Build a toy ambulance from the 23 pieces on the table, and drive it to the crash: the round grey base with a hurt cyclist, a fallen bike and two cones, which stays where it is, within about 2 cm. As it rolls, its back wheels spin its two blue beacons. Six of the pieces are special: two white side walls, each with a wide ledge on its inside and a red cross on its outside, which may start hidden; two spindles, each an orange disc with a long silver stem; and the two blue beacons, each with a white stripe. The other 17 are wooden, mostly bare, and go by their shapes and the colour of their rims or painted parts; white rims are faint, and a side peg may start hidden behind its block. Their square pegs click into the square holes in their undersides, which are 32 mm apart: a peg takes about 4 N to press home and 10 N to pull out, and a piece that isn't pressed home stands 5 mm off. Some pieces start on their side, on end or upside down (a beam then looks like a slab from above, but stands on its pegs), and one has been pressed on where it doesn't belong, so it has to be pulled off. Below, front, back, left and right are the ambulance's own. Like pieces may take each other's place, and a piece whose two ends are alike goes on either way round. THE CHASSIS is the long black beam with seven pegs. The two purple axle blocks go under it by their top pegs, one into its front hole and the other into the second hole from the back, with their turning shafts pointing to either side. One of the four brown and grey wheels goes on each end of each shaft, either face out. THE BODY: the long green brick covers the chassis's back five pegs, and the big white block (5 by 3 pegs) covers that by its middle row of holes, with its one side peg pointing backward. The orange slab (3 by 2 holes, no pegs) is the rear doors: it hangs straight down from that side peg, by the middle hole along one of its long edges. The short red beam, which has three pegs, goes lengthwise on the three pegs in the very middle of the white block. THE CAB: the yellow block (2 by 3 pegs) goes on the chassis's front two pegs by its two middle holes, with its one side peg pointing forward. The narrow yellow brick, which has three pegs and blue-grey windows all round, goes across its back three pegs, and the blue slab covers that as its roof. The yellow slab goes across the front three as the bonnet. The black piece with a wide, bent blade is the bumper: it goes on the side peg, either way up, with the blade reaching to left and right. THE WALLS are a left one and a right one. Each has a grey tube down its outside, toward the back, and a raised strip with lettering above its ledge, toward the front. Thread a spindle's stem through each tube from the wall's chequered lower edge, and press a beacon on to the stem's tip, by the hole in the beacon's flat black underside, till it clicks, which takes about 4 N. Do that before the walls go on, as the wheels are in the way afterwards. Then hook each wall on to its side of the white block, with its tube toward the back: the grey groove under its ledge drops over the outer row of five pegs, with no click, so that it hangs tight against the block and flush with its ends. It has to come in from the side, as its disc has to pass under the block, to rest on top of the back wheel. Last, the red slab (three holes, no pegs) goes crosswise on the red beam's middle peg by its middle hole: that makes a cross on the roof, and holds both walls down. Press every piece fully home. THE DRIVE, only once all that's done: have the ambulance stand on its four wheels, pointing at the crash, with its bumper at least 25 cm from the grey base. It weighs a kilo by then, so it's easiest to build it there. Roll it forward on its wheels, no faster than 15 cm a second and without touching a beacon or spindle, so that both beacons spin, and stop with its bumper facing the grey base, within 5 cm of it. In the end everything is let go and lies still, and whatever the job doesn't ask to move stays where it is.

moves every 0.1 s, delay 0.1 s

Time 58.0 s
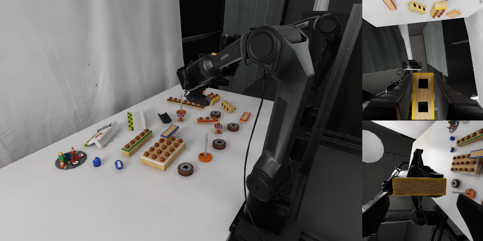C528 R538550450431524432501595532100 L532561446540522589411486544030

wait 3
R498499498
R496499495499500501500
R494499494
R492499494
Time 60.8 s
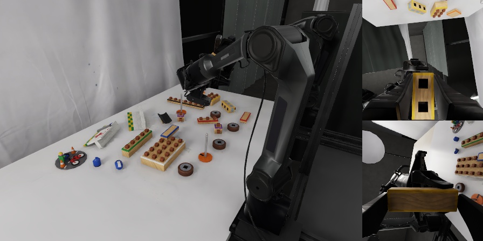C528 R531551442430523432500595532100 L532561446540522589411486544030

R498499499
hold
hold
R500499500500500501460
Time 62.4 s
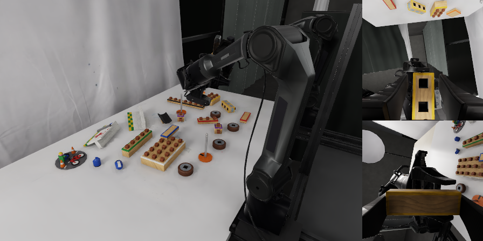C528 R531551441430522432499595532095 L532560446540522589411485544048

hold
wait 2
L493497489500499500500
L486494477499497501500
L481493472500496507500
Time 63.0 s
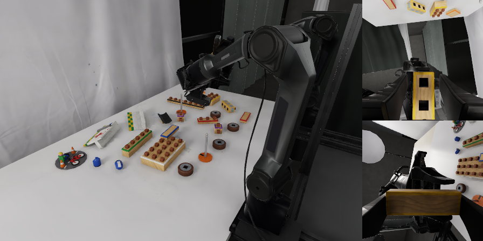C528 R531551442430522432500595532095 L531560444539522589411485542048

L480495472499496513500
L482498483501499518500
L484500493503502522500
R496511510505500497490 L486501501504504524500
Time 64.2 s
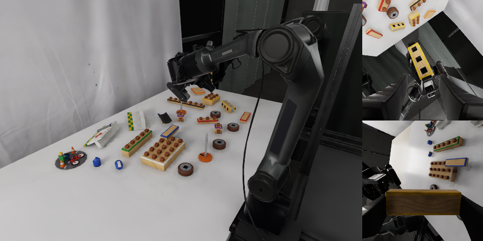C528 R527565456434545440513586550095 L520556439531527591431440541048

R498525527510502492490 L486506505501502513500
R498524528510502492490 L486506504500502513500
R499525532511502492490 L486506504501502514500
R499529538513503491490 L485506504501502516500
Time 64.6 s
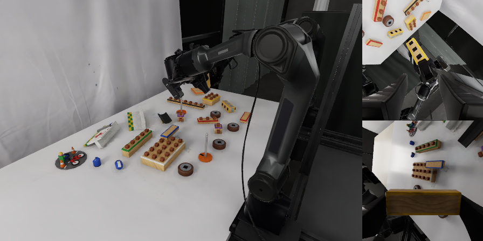C528 R526573465438557446520578559095 L517556440530529591441430541048

R500523530510502493490 L486506504501501513500
R501523531510503492490 L485506504501501513500
R502523534511503492490 L484506504501501514500
R503526540512503491490 L483505505501502516500
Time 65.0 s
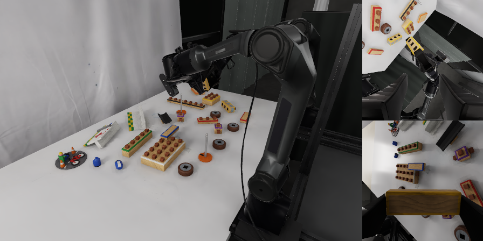C528 R526581476443569455528568568095 L515556441529530591453421541048

R502521532510503493490 L485505504501501513500
R503520533510503493490 L485506504501501513500
R504520536511503492490 L485506504501502514500
R505523543512504491490 L483506505501502516500
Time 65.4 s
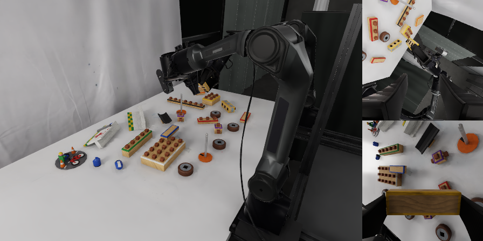C528 R527587486448577464535558574095 L512556442528531591465415540048

R505519534510503493490 L485506504500501514500
R506518534510503493490 L485506504501501514500
R507518537511504493490 L484506504501502515500
R508519543512504492490 L483506504501502516500
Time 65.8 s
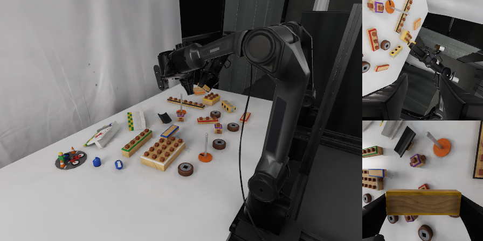C528 R529593497454585474541547578095 L510556443527532591478410538048

R507516535509504494490 L485506503500501513500
R508515536510504494490 L485506503500501513500
R509515539511504493490 L484505504501502514500
R510516545512504492490 L483506505501502516500
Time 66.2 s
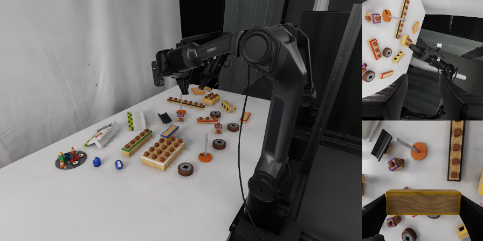C528 R531597508459590484547536581095 L508556444526533591491407537048

R508513536510503494490 L485506504501502513500
R509513536510504494490 L485506503501502514500
R511513538510504493490 L484506503501502515500
R512513544512504492490 L483505504501502516500
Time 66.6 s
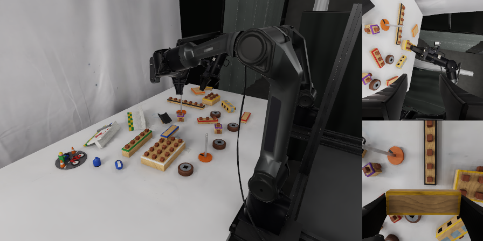C528 R534601519466594494552525582095 L505556445525534591504406534048

R511511537510504494490 L485505503500501513500
R512510537510504494490 L484506503500501513500
R513510539511504493490 L484506503500502515500
R514511544512504493490 L482506504501502517500
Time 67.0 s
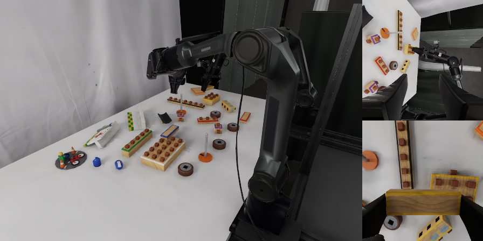C528 R538605531473596504556512582095 L503556446524535591517407532048

R512509536510503494490 L484506503500501513500
R509520527508502496490 L483506504501502515500
R506531520506502497490 L481506504501503518500
R503530514504501498490 L482506504501503517500
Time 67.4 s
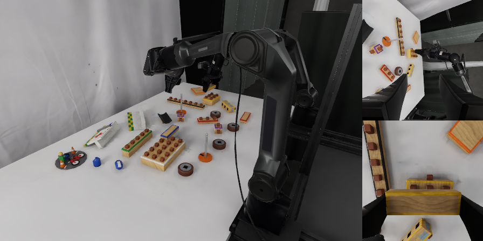C528 R541610540478597513559502581095 L501556447523536591532409528048

R504522508502501498490 L480506504501503519500
R504511504 L479506504501503521500
R504505503 L477506505502504525500
R504504502 L476506505502505526500
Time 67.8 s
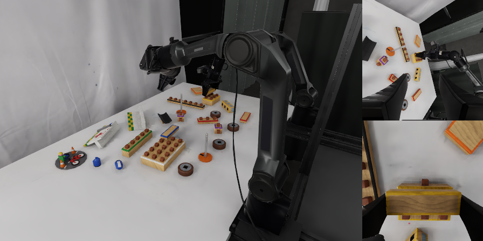C528 R541614542479597514560501580095 L497556448520537591551417523048

R504504502 L476506505501505526500
R503503502 L476506505501505526500
R502502501 L476506504501505526500
L476506504501505526500
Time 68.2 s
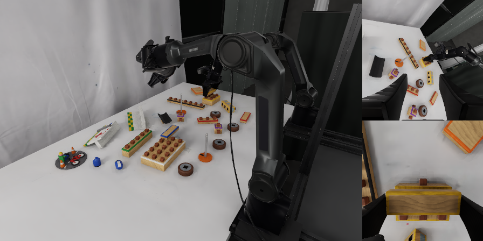C528 R542615542479597515560500580095 L492556450517539590572433515048

L481506503500503518500
L482506503500503517500
L482506502500502516500
L481506502500503517500
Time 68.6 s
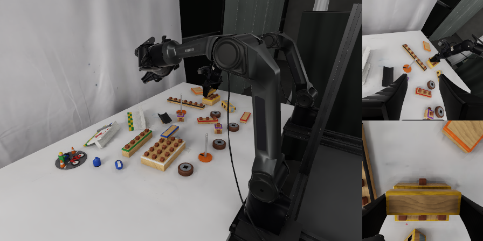C528 R542616542480597515560500580095 L490556451516540590583445510048

L481506502500502516500
L481506502500502516500
L482506502500502516500
L483506502499502513500
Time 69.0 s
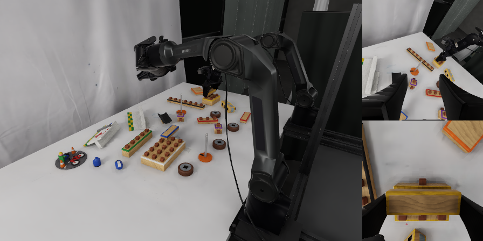C528 R542616542480597515560500580095 L486556452514541590591460504048

L486505501499500509500
L489505500499499505500
L490505500499498503500
L491505500499498503500
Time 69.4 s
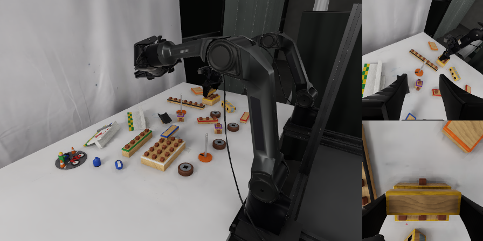C528 R542616542480597515560500580095 L485556452513541590594465502048

L491505500499498502500
L492504500
L495503500
L497501500
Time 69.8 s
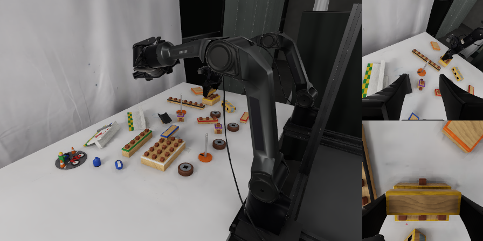C528 R542616542480597515560500580095 L483558452511542590594467504048

hold
hold
hold
hold
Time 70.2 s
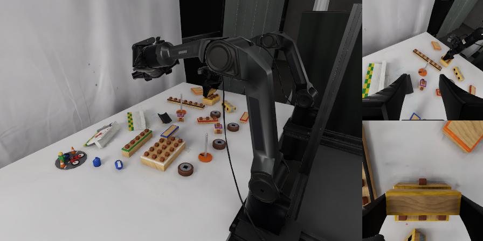C528 R542616542480597515560500580095 L483558452511542590594467504048

R499501499
R497502498
R498505498
R498508498
R498510498
R498508498
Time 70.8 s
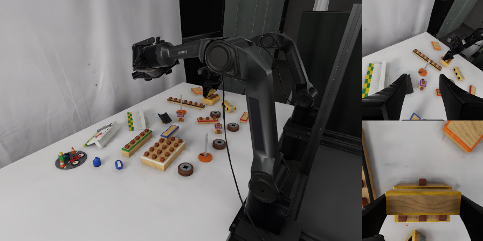C528 R542617542479597516560500580095 L483558452511542590594467504048

R498506498
R499505498
R499505498
R499505498
R499504498
R499504498
R500504499
R500504499
R500498499
R500493499
R500493498
R501494498
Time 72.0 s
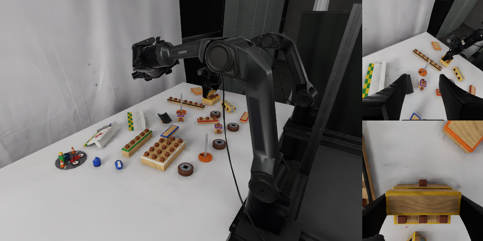C528 R542617542480597515560500580095 L483558452511542590594467504048

R500493499
R500493499
R500496499
R500499499
R500502499
R500503499
R500503500
hold
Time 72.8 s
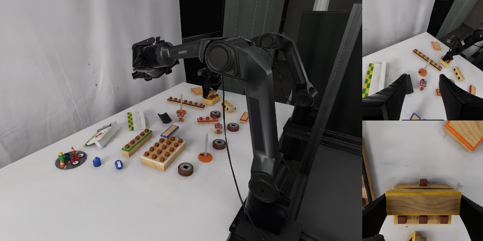C528 R542618542480597515560500580095 L483558452511542590594467504048

hold
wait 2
R504511496499500498490
R507523493498500496490
R511528490496500494490
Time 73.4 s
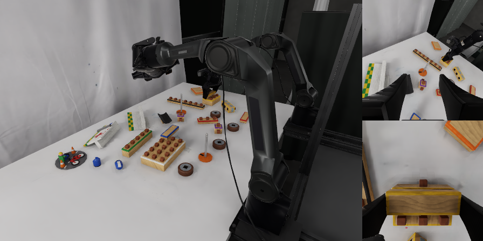C528 R542618542480597516560500580095 L483558452511542590594467504048

R515534487494500492490
R519540483492500490490
R524545480490500488490
R527550477488500486490
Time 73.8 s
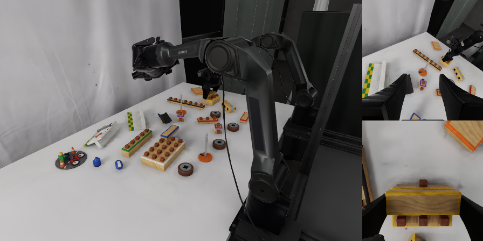C528 R542619542479596517560499580095 L483558452511542590594467504048

R531554474487500484490
R530552475488500485490
R529549476488500486490
R529549476488500486490
R529549476488499485490
R528549476488500485490
R529549476488500486490
R518532485492500491490
R506516494497499496490
R501507498499500499490
R497498502501500501490
hold
R500503499
R500503499
R500503499
R500503499
R500503499
R500503499
R500502499
R500502499500500500514
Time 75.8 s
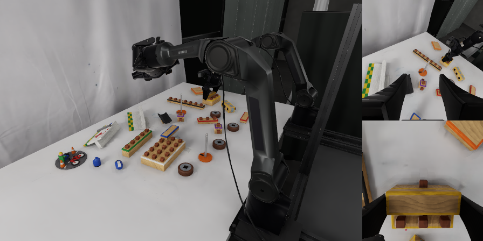C528 R542620542480597516560499580095 L483558452511542590594467504048

R500502499500500500506
R500502499500500500505
hold
R500498502
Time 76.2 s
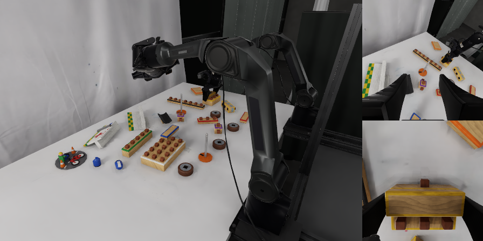C528 R542621541480597516560499580099 L483558452511542590594467504048

R499497502
R501483500
R502468498
R507461496497505502500
R511459495494509503500
R513473492490515505500
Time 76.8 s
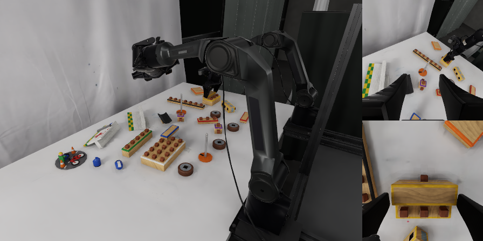C528 R544613540480597515562500579099 L483558452511542590594467504048

R516486491487519505500
R516495490485521505500
R518500487484521504500
R517501486484521504500
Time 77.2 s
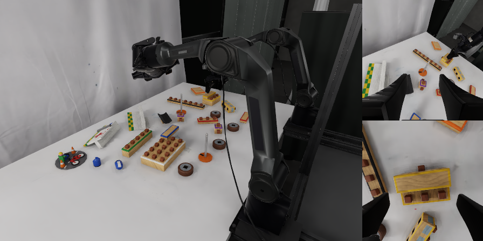C528 R548611537478597507576513563099 L483558452511542590594467504048

R516500486484521505500
R515499487484521505500
R514498487484521505500
R513497487485522504500
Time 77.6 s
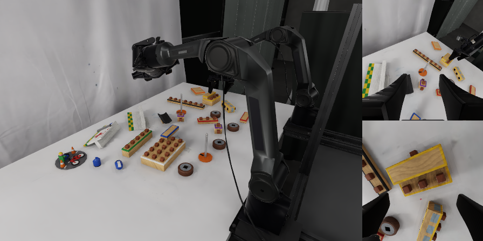C528 R552612534474597497588524541099 L483558452511542590594467504048

R513497487485522504500
R512497487484521504500
R512497487484521504500
R511496487484521504500
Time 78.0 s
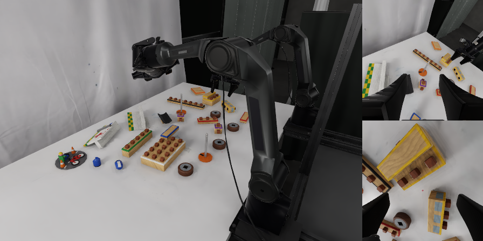C528 R556612530470595490594532516099 L483558452511542590594467504048

R511495487485521504500
R509494488485521504500
R509494489485522504500
R508494490485522504500
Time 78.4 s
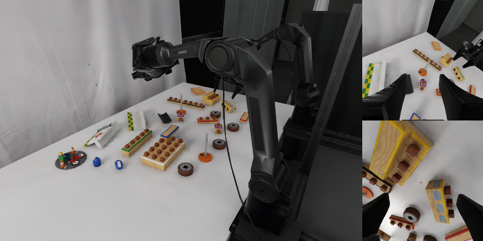C528 R559612527464592484593535489099 L483558452511542590594467504048

R508494490485521504500
R507494490485521505500
R507493490485521505500
R506493490484521504500
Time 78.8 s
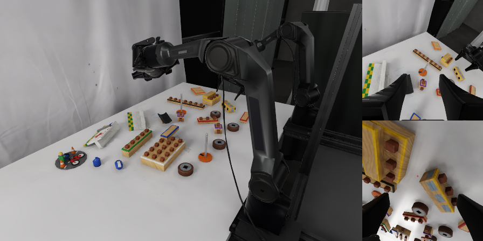C528 R562611524457588479586533463099 L483558452511542590594467504048

R506492492485522504500
R506492492484522504500
R506492491484521504500
R505491492484521504500
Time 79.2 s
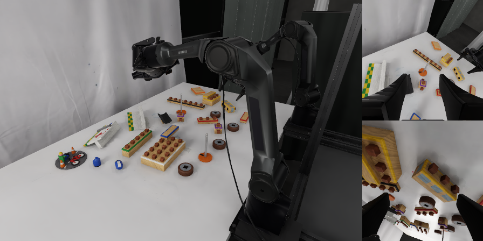C528 R564610522451584477576528441099 L483558452511542590594467504048

R505491492484521505500
R504491492484521505500
R504491493484521505500
R504490494484521505500
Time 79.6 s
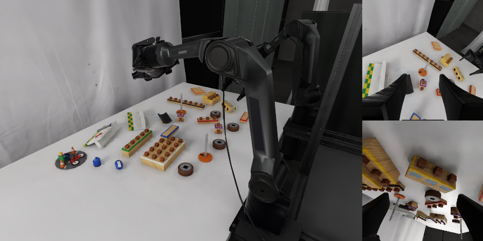C528 R565609520443579477560520422099 L483558452511542590594467504048

R504490495484521504500
R503491495484521505500
R503492495484521505500
R499498496488515504500
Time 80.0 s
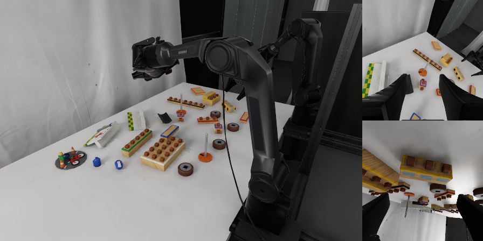C528 R567608518435573478538506407099 L483558452511542590594467504048

R496502498493510503500
R494505499497505503500
R494507498498503502500
R494508497498502502500
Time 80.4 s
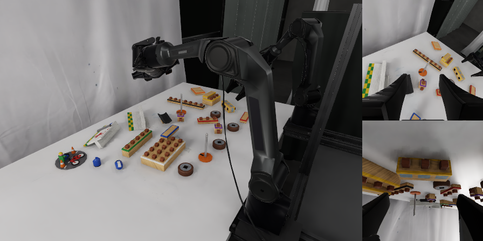C528 R567609518433571481529502404099 L483558452511542590594467504048

R495508497497502502500
R495507497497501502500
R495507497498501502500
R495504497
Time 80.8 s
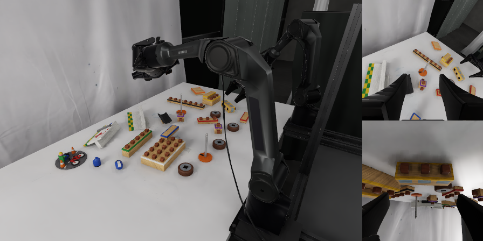C528 R566611518432571481527500404099 L483558452511542590594467504048

R496501497
R497500497
R498499497
R498499497
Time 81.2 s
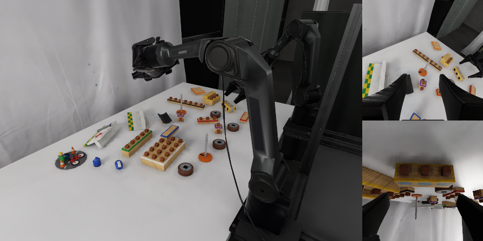C528 R565612518432571481527501404099 L483558452511542590594467504048

R498499498
R498499498
R499500498
R499499498
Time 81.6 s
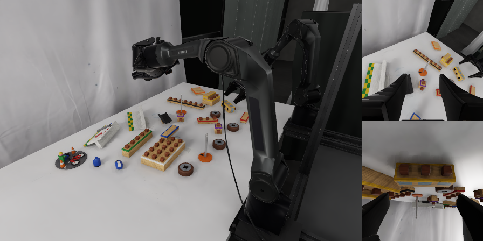C528 R565612518431570482526501404099 L483558452511542590594467504048

R500499498
R500499498
hold
hold
